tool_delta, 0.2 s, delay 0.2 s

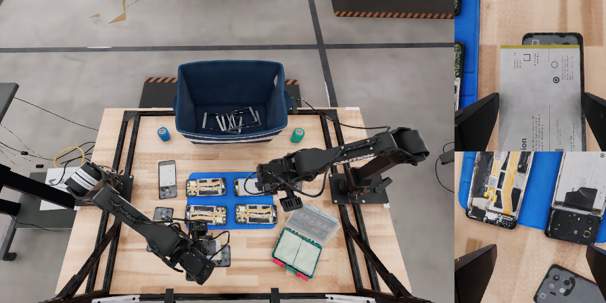R 179 822 225, -13 99 -4, -24 0 97, 69. L -76 861 29, 41 91 0, 1 -1 -100, 63. Camera 928, -1 91 42, 100 1 0

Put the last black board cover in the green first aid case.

R498549550497500522499 L468522488499501499490
